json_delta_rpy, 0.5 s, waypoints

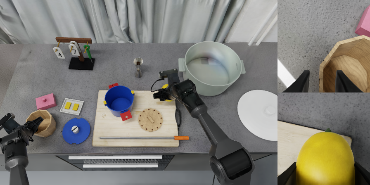R 424 -126 101, 43 9 -90, 20 -98 0, 59. L 265 468 80, 45 34 -83, 71 -69 10, 27. Camera 3 -2 870, 48 1 -87, 0 -100 -1

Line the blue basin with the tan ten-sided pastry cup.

{"right": {"position": {"x": 0.4, "y": 1.0, "z": 2.1}, "rotation": {"roll": 0.2, "pitch": -0.2, "yaw": 0.1}, "grip": 0.51}, "left": {"position": {"x": -0.1, "y": 0.1, "z": 0.0}, "grip": 0.00}}
